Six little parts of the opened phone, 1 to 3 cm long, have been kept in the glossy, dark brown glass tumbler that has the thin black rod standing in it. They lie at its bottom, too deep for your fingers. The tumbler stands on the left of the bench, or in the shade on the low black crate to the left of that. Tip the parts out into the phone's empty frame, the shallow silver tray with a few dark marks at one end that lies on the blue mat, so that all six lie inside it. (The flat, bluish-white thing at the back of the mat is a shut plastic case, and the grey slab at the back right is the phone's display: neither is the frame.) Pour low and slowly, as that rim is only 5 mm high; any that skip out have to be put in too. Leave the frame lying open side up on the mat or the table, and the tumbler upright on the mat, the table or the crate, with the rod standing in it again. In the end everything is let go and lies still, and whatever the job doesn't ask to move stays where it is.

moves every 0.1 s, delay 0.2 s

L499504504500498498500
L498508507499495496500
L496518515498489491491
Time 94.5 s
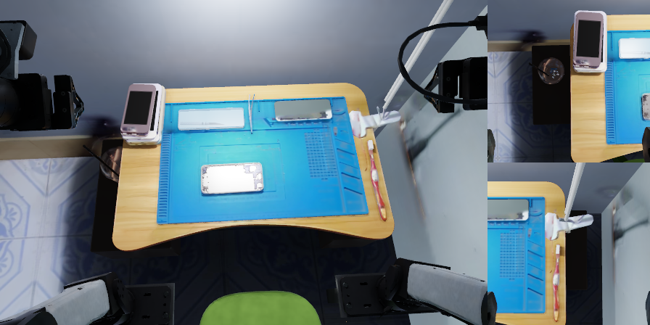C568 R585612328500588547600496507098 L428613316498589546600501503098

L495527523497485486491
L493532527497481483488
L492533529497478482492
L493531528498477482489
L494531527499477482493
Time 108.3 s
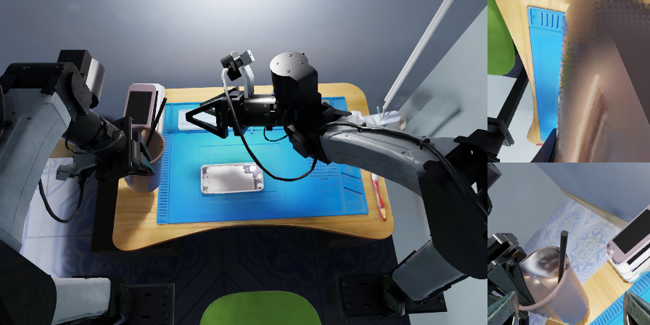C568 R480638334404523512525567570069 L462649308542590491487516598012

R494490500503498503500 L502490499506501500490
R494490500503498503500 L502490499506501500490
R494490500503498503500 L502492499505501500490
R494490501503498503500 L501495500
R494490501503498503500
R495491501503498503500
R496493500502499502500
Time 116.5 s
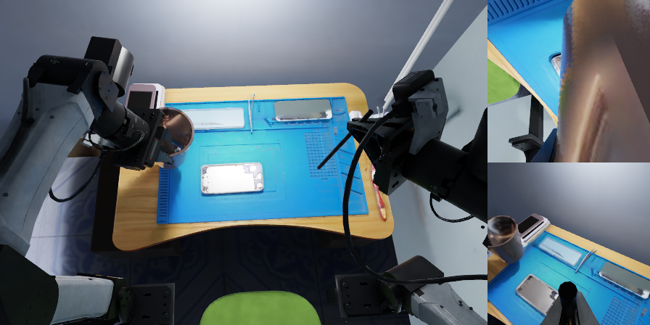C568 R540606310444544570580506560006 L472647312541591496530491595012

R512513497498503494495 L523494518518526495490
R509513499497503495495 L523494518519526495490
R507512499498502496495 L523494519519527495490
R506511499498502497495 L523493519520527495490
R506510499498502497495 L523493520520527494490
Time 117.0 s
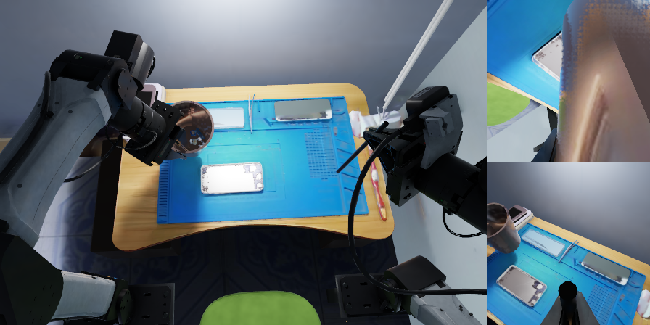C568 R546609308450545574583499556006 L477648314542591496556477580012

R506510499498502497495 L524493520521527494490
R506510499498502497495 L524493519521528494490
R507510499498503497495 L525493519521528494490
R507510499498503497495 L526492519521528494490
R507510499498503497495 L526492520521528493490
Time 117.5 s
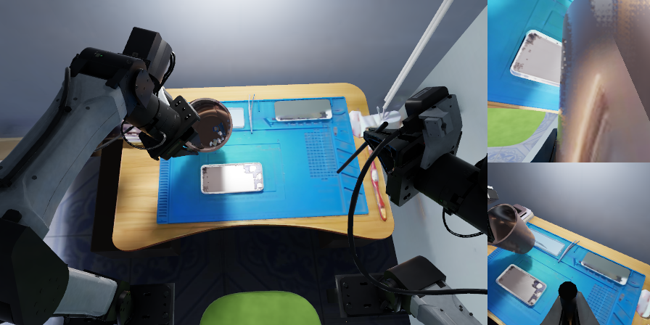C568 R546609308450545574583499556006 L482649316543590498577465554012

R506510499498502497495 L526491519522528493490
R506510499498502497495 L526492519522528493490
R506510499498502497495 L527491518522528493490
R506510499498502497495 L527491519522528492490
R506510499498503497495 L528491519522528492490
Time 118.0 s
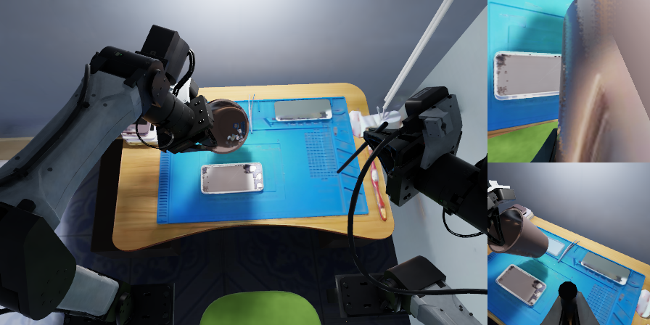C568 R546609308450545574583499556006 L487651319544590499588457521012

R506509499498502498495 L527491518523528491490
R505509499498502498495 L528491517523529491490
R504508499 L528491517523529491490
R504508498 L529492516522529491490
R503508498 L529491516522528491490
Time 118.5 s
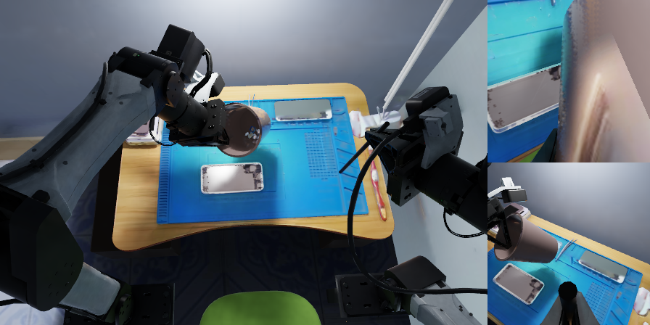C568 R547609309451546574583498555006 L492653321546589501588454485012

R503508498 L529490516523528491490
R503507499 L529489516523528490490
R504508499 L529490515523529490490
R504507499 L529491514523529490490
R503507499 L529491513523529490490
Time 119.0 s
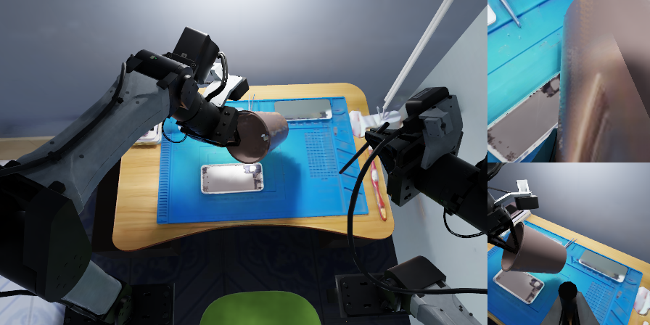C568 R547609309451546574583498555006 L497655323548588501577458451012

R503507498 L529491512523529489490
R503507498 L529492511522529489490
R503507499 L529494510522529489490
R504507499 L528496508521528489490
R504507499 L528497507521528489490
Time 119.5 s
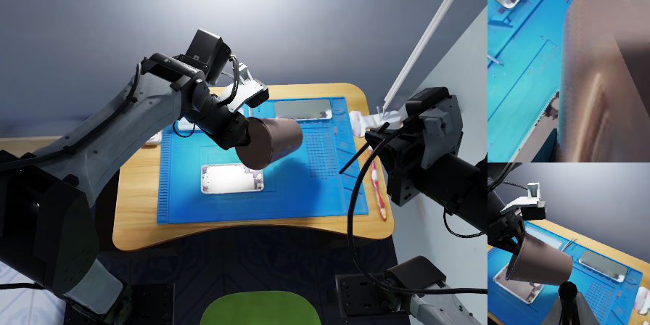C568 R547609309452546574583498555006 L501657326551586503556469423012

R503507499 L527498505521528489490
R503507499 L525501502520528490490
R503507499 L521501501514522491490
R503507499 L520501500513520491490
R503507499 L519500501512519491490
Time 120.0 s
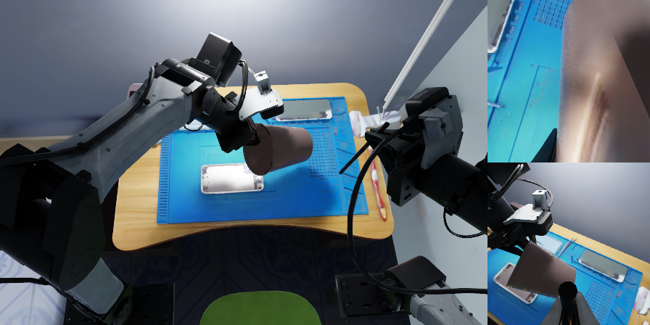C568 R547609309452546574583498555006 L506659328555584504528486405012

R503507499 L520500500513519490490
R503507499 L521500499513520490490
R503505499 L521500499513521490490
R502502498 L521499499512520490490
R502499498 L518497500509515491490
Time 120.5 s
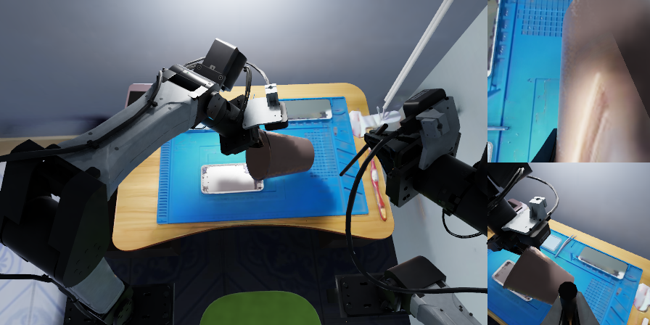C568 R547611309452548574583498555006 L509662329556583504509499400012

R501499499 L516496499506510491490
L514495499503507491490
R501499499 L513495499501505491490
R501499499 L513494498500504492490
R501499499 L513494498500504492490
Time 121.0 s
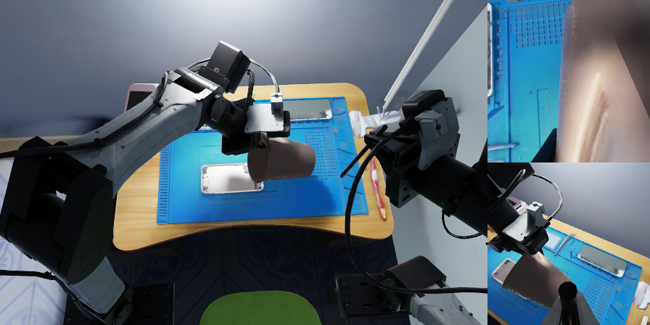C568 R547612308453548574584498555006 L511663330558582504496507400012

R501499499 L512494499500503492490
R501499499 L512495499500503492490
R501499499 L512494499500503492490
R501499499 L513494499500503492490
R501499499 L513495498500503492490
R501499499 L512494499500503492490
R501499499 L512495499500503492490
R501499499 L514496498503508492490
R501499499 L516498498506512491490
R501499499 L516498498505511491490
R501499499 L515497497504509491490
L514496497502506492490
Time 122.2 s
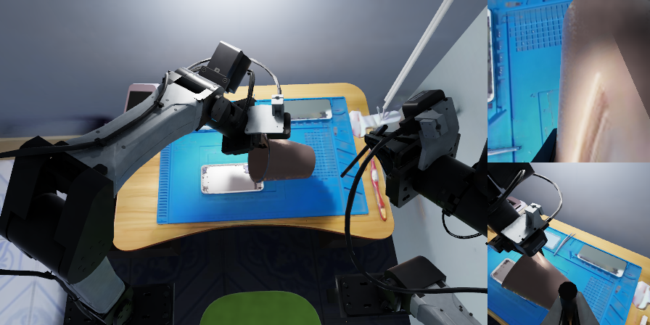C568 R547612309453548574584498555006 L511663330558581504492510401012

R501499499 L513495497501505492490
R501499499 L513494498500504492490
R501499499 L512494498500503492490
L512494498500503492490
L512494498500503492490
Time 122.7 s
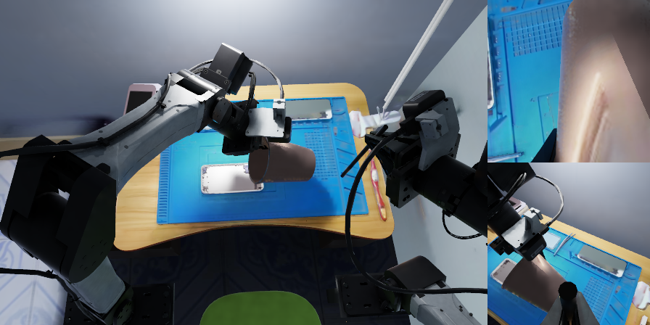C568 R547611308453548574584498555006 L512664330559581503488513402012

L512494498500503492490
L512494498500503492490
L512494498500503492490
L511495498499503493490
L508495498499502494490
L505497499499501496490
L503499499
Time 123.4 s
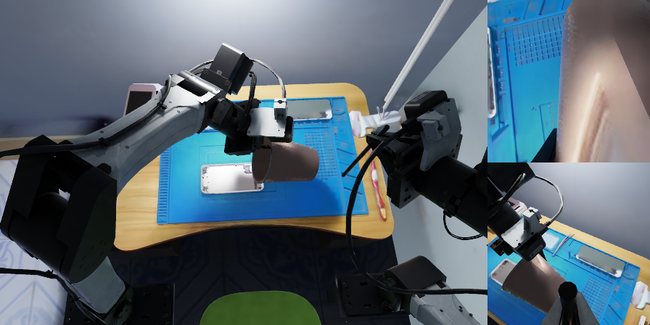C568 R548611308453548574584497554006 L514663330562578503487514402012

L502499499
L502500499
hold
hold
hold
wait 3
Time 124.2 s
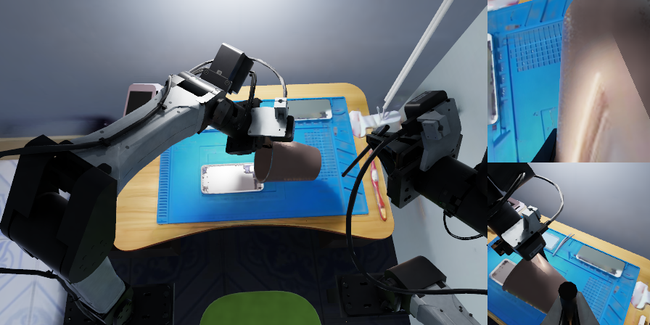C568 R548611308453548574584497554006 L515662330564577503487514402012

hold
hold
hold
hold
hold
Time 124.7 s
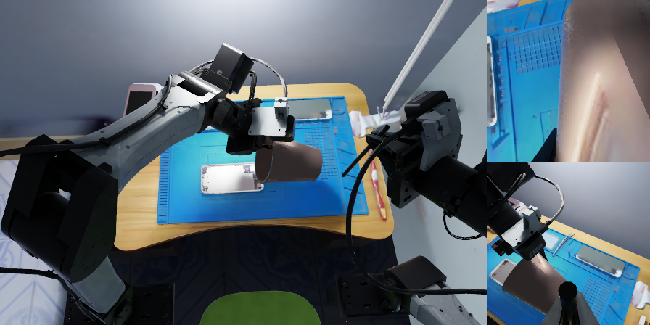C568 R548611308453548574584497554006 L515662330565576502487514402012

L496502501501499498490
L492504503501498495490
L489509503502497488490
L487508506504496482490
L489505509506497479490
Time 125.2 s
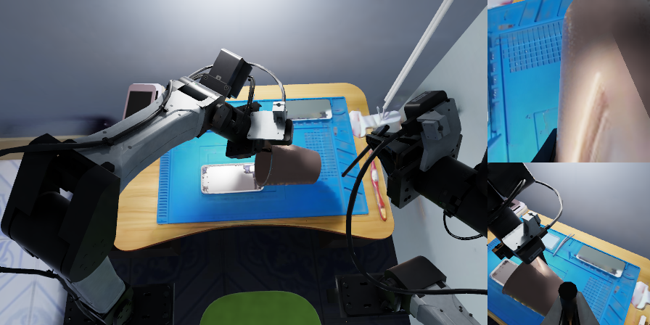C568 R548611308453548574584497554006 L515666328566575500487512402012

L495496511508498477490
L502487513510500477490
L504486512509500478490
L504487510507501482490
L503489508506501485490
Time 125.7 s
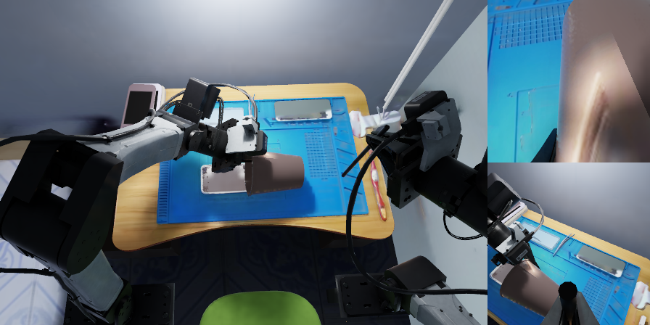C568 R548611308453548574584498554006 L509676327579562503495512401012

L502491507505501488490
L500493505503500490490
L499494505503500491490
L498495505502500492490
L498496505502500492490
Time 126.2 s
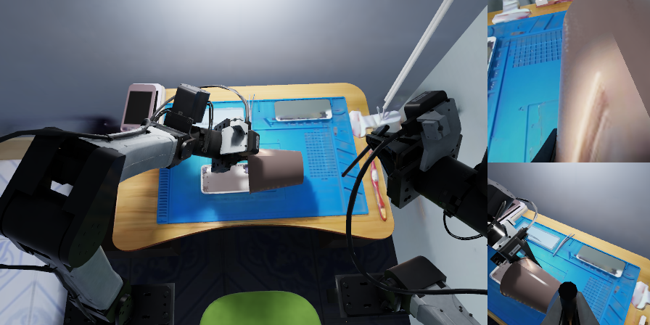C568 R548611308453548574584498554006 L510674328587549505497516401012

L497496504502500492490
L497496504502499492490
L497495504502499492490
L498494505503499492490
L498494505503499493490
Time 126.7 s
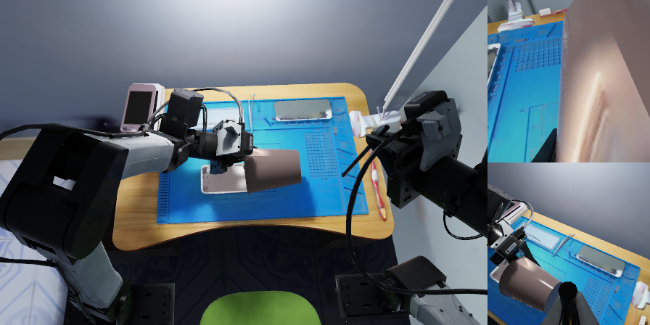C568 R548611308453548574584498554006 L510675328591542505498516401012

L497494505503499493490
L497494505503499493490
L496494506502499493490
L496495505502499493490
L496494505503499492490
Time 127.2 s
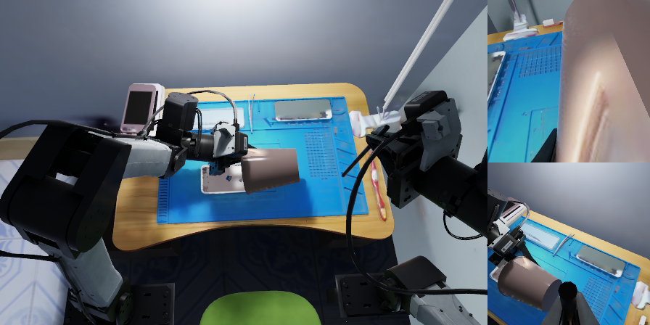C568 R548611308453548574584498554006 L509675328594535506500517401012

L495493505503499491490
L495491506503498490490
L495489507504498490490
L497482509505498493490
L500476511507498496490
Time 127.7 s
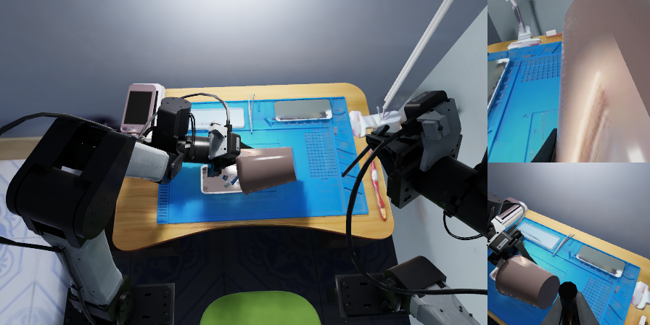C568 R548611308453548574584498554006 L508674328596526506502516401012

L505472510507499505490
L509467509507500513490
L510464510507499520490
L510471507506499525490
L504488503501497530490
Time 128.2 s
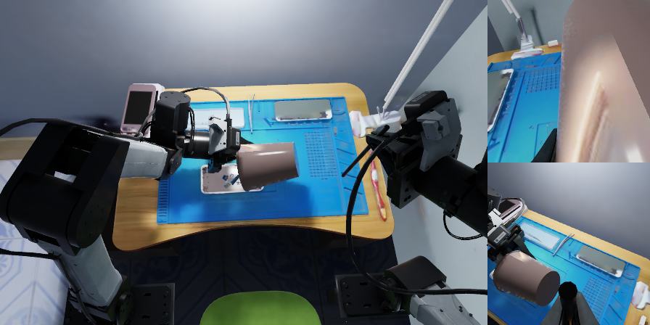C568 R548611308453548574584498554006 L510667329596527505500518402012

L499500500498496534490
L495504499498495535490
L493499499500496535490
L485492502503496534490
L477486505506495533490
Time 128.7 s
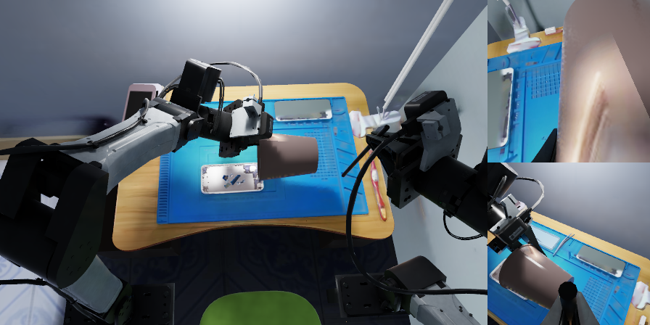C568 R548611308453548574584498554006 L515661331584554504493518402012

L463483508509495532490
L452481508510495531490
L456482506510496525490
L452478505511497524490
L447474507512498526490
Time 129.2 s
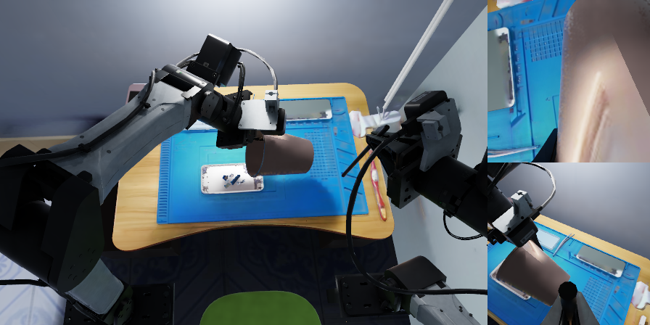C568 R548611308453548574584498554006 L509657332561579508489518402012

L456476507511499521490
L453475506512500523490
L449477503511501526490
L441477501510502530490
L436475501511503532490
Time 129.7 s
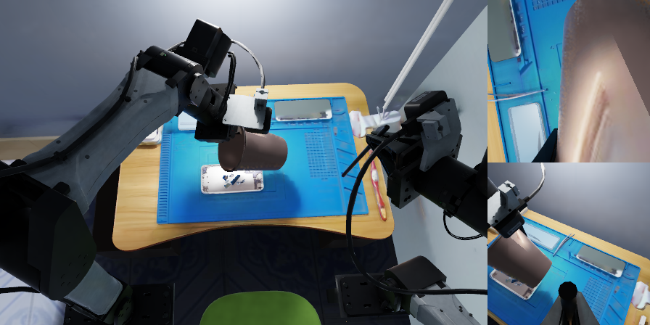C568 R548611308453548574584498554006 L496653333541590514485522404012

L433477498510504533490
L432479495508505534490
L446481495507504527490
L449482495506504526490
L451482495505504525490
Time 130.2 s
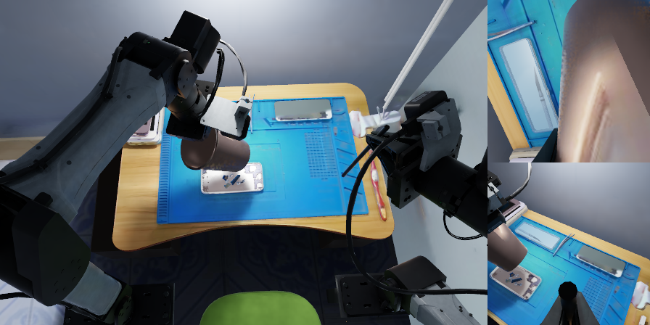C568 R548611308453548574584498554006 L479650333514597519474522406012

L451482495504504525490
L458483495504503521490
L461483494503503519490
L463484494503503518490
L463484493503503518490
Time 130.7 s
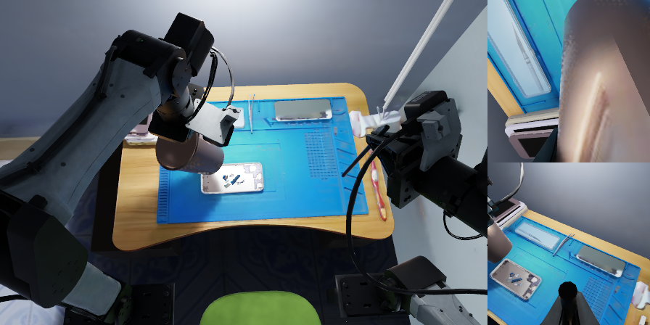C568 R548611308453548574584498554006 L470649333497598520467518407012

L464486492502503518490
L467486491502502516490
L471488491501502514490
L473488491501501513490
L475488492501501512490
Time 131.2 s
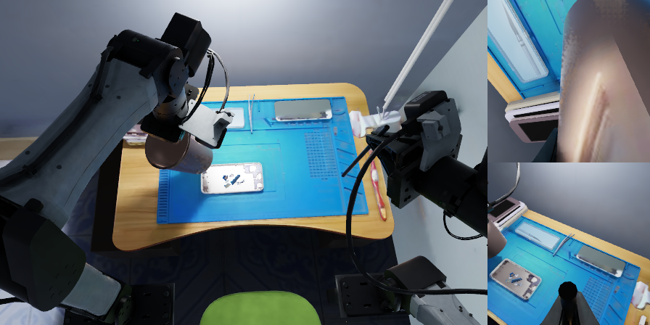C568 R548611308453548574584498554006 L466647333490597522463517409012

L475488492501501511490
L478489493501501510490
L481489495501501510490
L484489497502502509490
L485489498502502509490
L485489498502502509490
L484489499502502509490
L484489499502501509490
L484489498502501509490
L484489498502501509490
L484489499502501509490
L484489498502502509490
L484489498502502509490
L484489499502501509490
L484489499502501509490
L484489499502501509490
L484489499502501509490
L484489499502501509490
L479488498502502512490
L475488497502502513490
L465489494502503518490
L457488492502503522490
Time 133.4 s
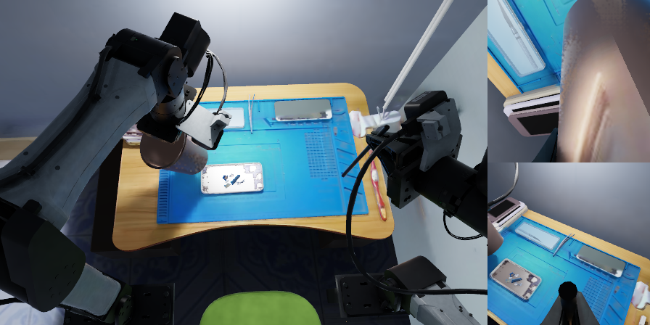C568 R548611308453548574584498554006 L464646333486597522461515409012

L448492488501504526490
L442498485498505529490
L442503483495506531490
L445503485494507531490
L450505486494508530490
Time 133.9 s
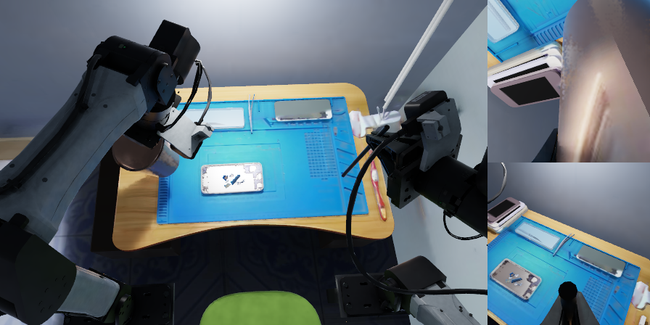C568 R548611308453548574584498554006 L452644331468592524454507412012

L452507487494508529490
L463517492496506524490
L473524496498504518490
L481523500500503513490
L485520502500502511490
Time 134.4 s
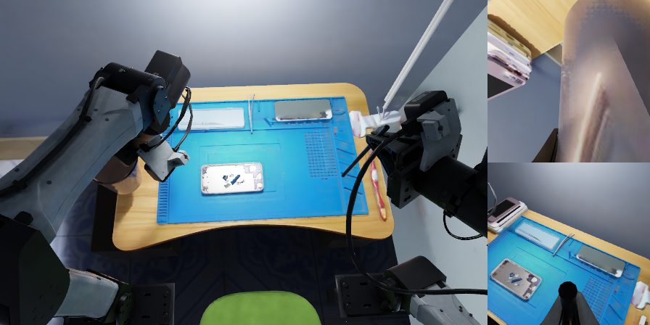C568 R548611308453548574584498554006 L440651326448583520447487416011

L486513503500502510490
L486510501499501511490
L485507499498501511530
L485505497497500511530
L485503496497500510524
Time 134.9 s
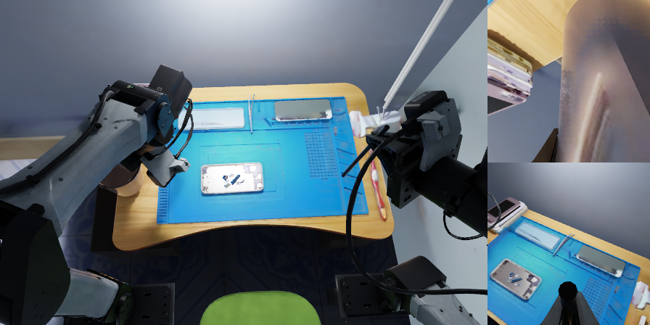C568 R548611308453548574584498554006 L439657327447582523446489417014

L487505495496500508500
L488506494496500508500
L489506494496500507500
R490500500499498500495 L494500494497500505500
R481500501498496501495 L500495494497500503500
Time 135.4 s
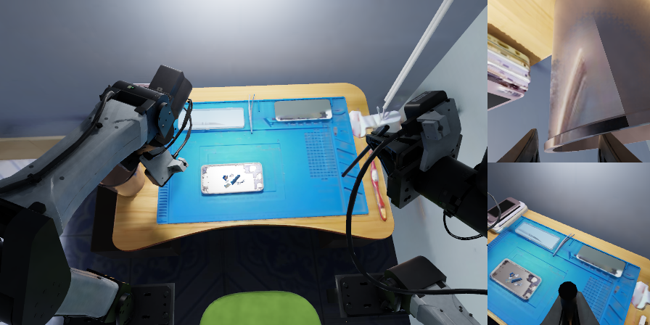C568 R548611308453548574584498554006 L438657327445580524446487417040

R467500502497493501495 L507486494497499501500
R461498506497493502495 L514478494497499498500
R457493508498493503495 L518475492497498496500
R472488509500497504495 L510487488496498498500
R471482509501497505495 L494491483495494498500
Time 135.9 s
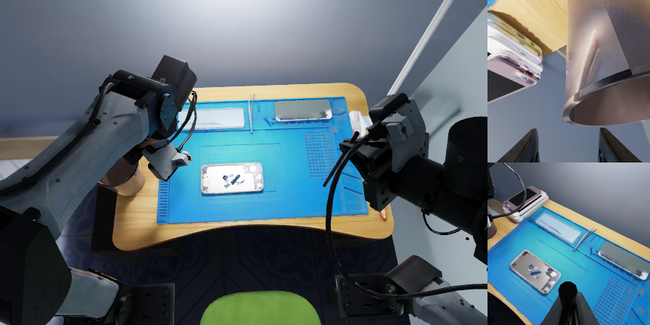C568 R537615307445554564576500565006 L442650329448582526445492417040

R466481508501496506495 L481492479496490497500
R456482506500493506495 L476485480498488495500
R466482505502495506495 L480486485500490496500
R466485507501495506495 L478488484500490496507
R463487507500494505495 L474492481500489496507
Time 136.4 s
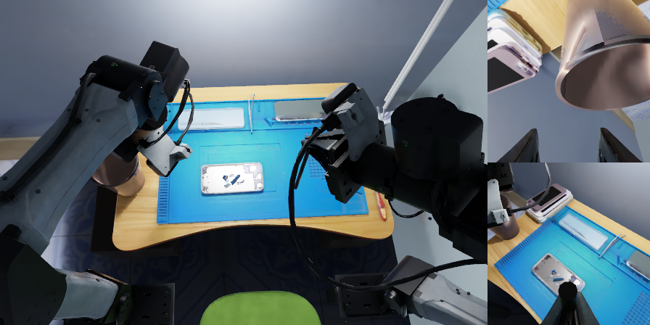C568 R523615308439557555570505572006 L441644326454586523450496413040

R454482505500491507495 L467492479500486495500
R463482504500493506495 L474494482499489497500
R462484503499492507495 L477496480499490497500
R459483502499491507495 L477497478499490496500
R450483502498488507495 L472494476501488495500
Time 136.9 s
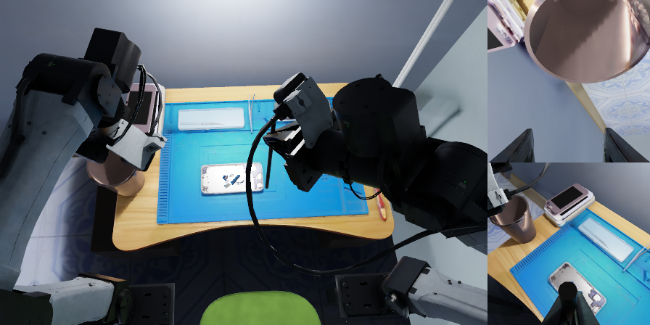C568 R510617311435559547564509577006 L432638322459589521464506407046

R460486501499491506495 L478497478500491497500
R460486500498491506495 L481499477499492497500
R459485499498490506495 L482502476499491497500
R454484500498489507495 L479502474499490496500
R460488499498490506495 L482502476499491497500
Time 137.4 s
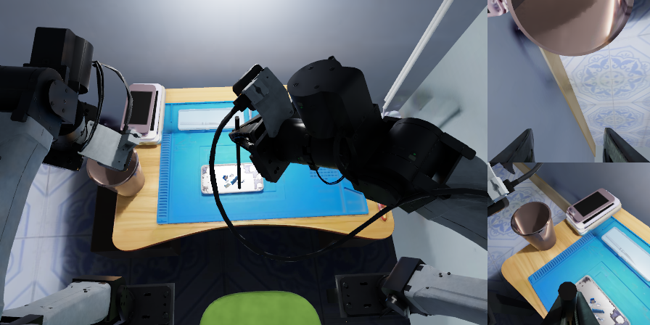C568 R496616312429560537555514582006 L424633316463590523477515404046

R467489498498492505495 L486503479498493498500
R471487497499493505495 L490506482497495498500
R473486498499493505495 L490507484497495498500
R476489498499494505495 L491507485497496499500
R479491498499495504495 L493507486497496499500
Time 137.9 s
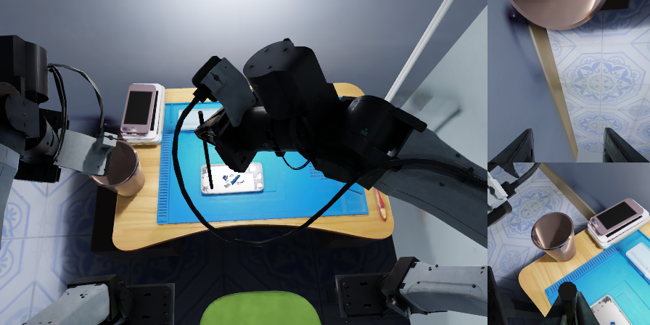C568 R484615312424559528546519587006 L417630309464590524489522403046

R481491497500495504495 L494508488496497499500
R485490497500496504495 L495509490495498500500
R488490498501497504495 L496510492495498500500
R490490498501498503495 L497510493495499501500
R491490499501498503495 L497510494495499501500
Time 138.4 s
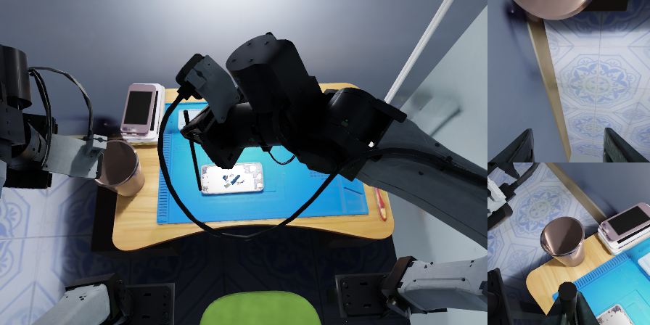C568 R480615312423559523542521588006 L415629307465591524494524403046

R491491499501498503495 L497509496496499501500
R492492499501498503495 L498508499497500501500
R492493499501498503495 L498507502497500501500
R492493499501499503495 L498507503497500501500
R492493499501499503495 L498507502497500501500
R493493499 L497507501497500501500
R493493499 L497507501497500502500
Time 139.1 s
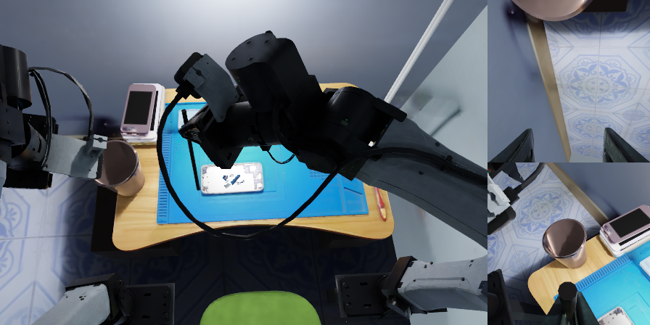C568 R479615312422558523542521588006 L415629307466591524494523403046

R493494499 L497507501497500502500
R493494499 L497507501497499502500
R493494499 L497507501497499502500
R493494499 L497507501497499502500
R493494499 L497507501497499502500
R494494499 L496507501497499501500
R495495500 L497506500
R497496500 L497506500
R498497500 L497505500
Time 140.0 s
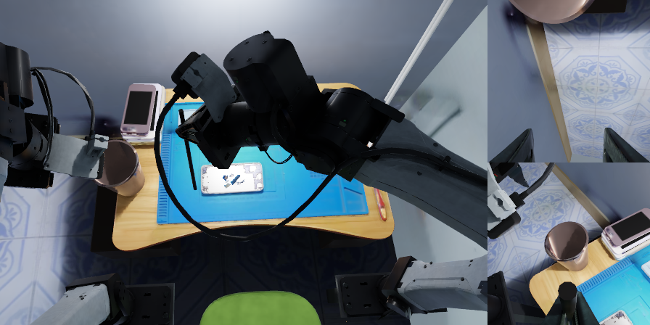C568 R478614312421557523541521589006 L416630307466591524493523403046

R498497500 L497505500
R498497500 L497505500
R498497500 L497505500
R498497500 L497505500
R498497500 L497505500
R498498500 L497505500
R499498499 L497505500
L498505500
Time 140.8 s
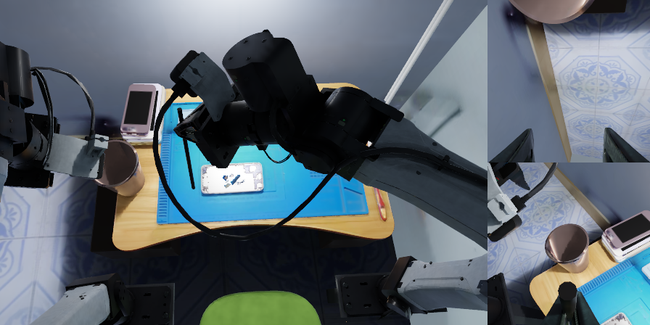C568 R477613312421557523541522589006 L416630307466591524493523403046

L498504500
L498504499
L498503498
L498503498
L498503498
L498503498
L498503498
L499503498
L499503498
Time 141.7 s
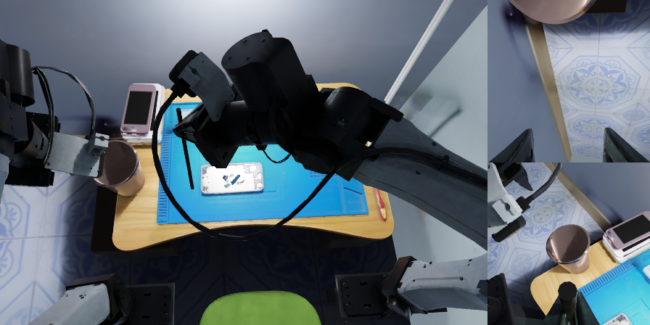C568 R477613312421556522541522589006 L415630308466591523493522403046

hold
hold
hold
hold
R492498503
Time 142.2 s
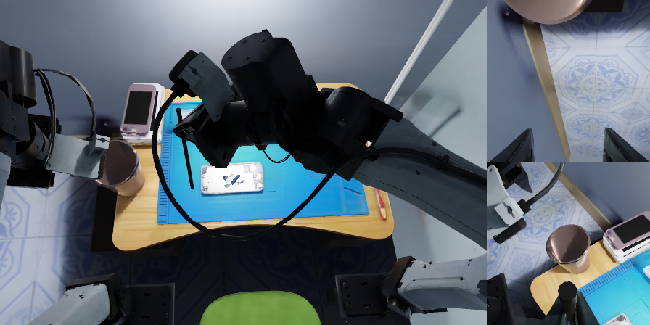C568 R477613312421556522541522589006 L415631307465591522493521402046

R485497507501500502495
R472497512502500504495
R465501517502501504495
R463500517502501505495
R462497519503502506495
R462493521504503506495
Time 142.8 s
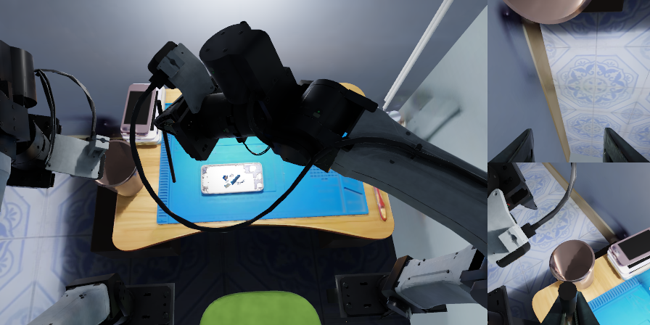C568 R468612315418553522538522590006 L415631307465591522493521402046

R463492521504503506495
R461496523504503506495
R462502524503503505495
R464505523503503505495
R474520521501503501495
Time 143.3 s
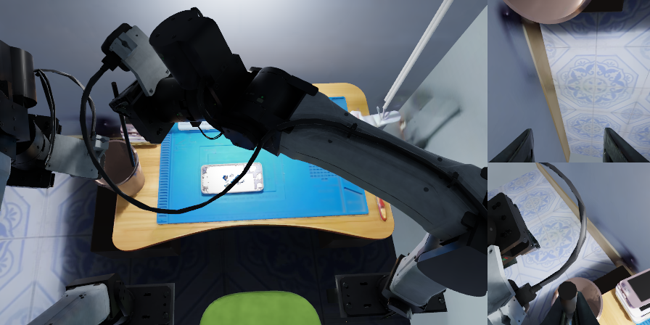C568 R453609321414545523536522591006 L415631307465591522493521402046

R484533518500503498495
R490541518500504496495
R494547518499504494495
R498554519499504493495
R501561518498503491495
